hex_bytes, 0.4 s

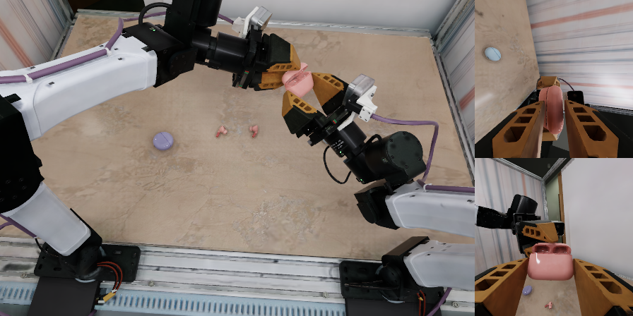R 119 439 382, -65 -32 69, 69 12 71, 60. L 97 421 403, 96 27 -7, 27 -96 -8, 22. Camera 716, 2 87 48, 100 -2 0

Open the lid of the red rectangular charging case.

80680A80180080080064681A7F27EB5DE7FA640C89
